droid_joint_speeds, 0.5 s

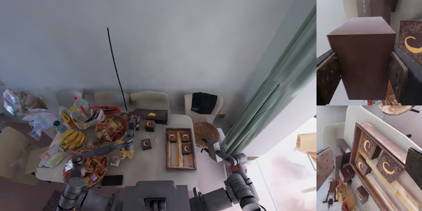R joints 75 -75 -69 -129 52 64 84, 413 -390 196, 71 28 -65, -60 -25 -76, 78. L joints 43 77 -34 -88 11 67 8, 678 208 177, 90 -2 -43, -42 10 -90, 40. Camera -129 -16 1303, 66 0 -75, -2 -100 -1

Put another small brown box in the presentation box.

[0.00, 0.00, 0.00, 0.00, 0.00, 0.00, 0.00, 0.00, -0.09, 0.04, 0.07, 0.06, -0.03, -0.16, 0.01, 0.62]
